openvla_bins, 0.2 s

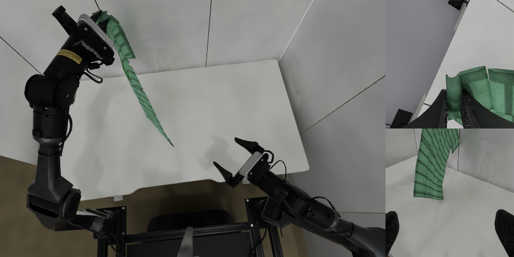R 107 74 666, -70 -50 51, 68 -69 25, 95. L -216 -259 512, 24 -87 44, 46 50 73, 12. Camera 983, 0 -34 -94

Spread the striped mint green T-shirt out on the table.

128 128 128 128 128 128 243 128 128 129 128 128 128 0
